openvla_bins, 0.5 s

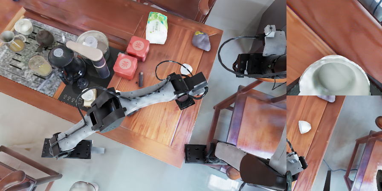R 345 -95 565, 1 -17 99, 100 1 -1, 98. L 186 12 818, 30 17 94, 40 87 -28, 62. Camera 819, 1 -31 -95

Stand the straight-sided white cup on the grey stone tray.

128 128 128 128 128 128 255 94 117 106 130 125 123 152
